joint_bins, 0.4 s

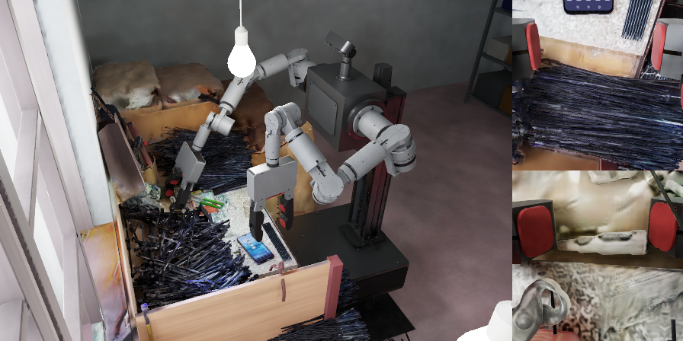R joints -12 100 140 34 89 -40 -126, 727 -177 2, 47 1 -88, 7 -100 3, 51. L joints -157 -80 139 -94 -64 126 12, 435 318 167, 0 3 -100, -99 -14 0, 106. Camera 922 1469 1288, -29 -77 -56, -94 35 0

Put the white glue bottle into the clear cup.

134 127 130 132 130 125 127 97 128 128 128 128 128 128 128 255
